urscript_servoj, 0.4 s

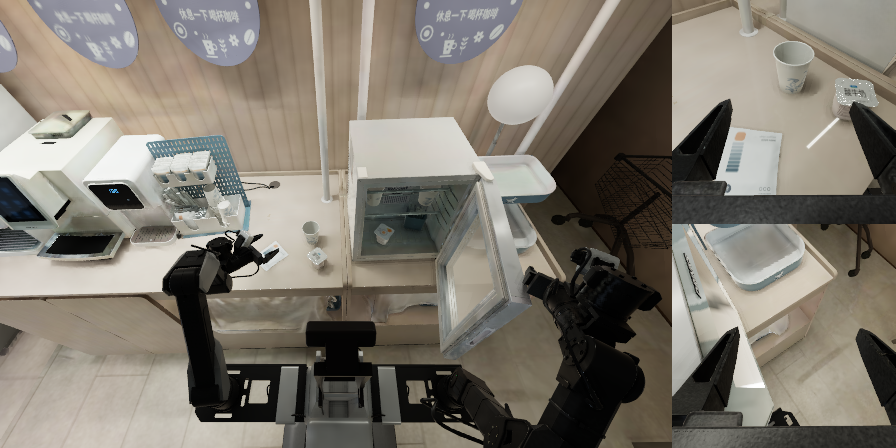R joints -33 66 -98 66 -2 -2, 147 -454 452, 71 -48 -52, -56 -83 0, 90. L joints 6 130 -41 -66 -46 13, 458 254 167, 72 -64 -26, -67 -75 0, 90. Camera -113 -4 965, 64 1 -77, 0 -100 -2
servoj([-0.5674, 1.1503, -1.7170, 1.1459, -0.0423, -0.0413]) # right
rq_move(3) # right
servoj([0.1012, 2.2628, -0.7189, -1.1486, -0.8063, 0.2328]) # left
rq_move(4) # left

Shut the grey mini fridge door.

servoj([-0.0827, 1.1470, -1.6017, 1.0663, -0.0217, -0.0356]) # right
rq_move(0) # right
rq_move(0) # left
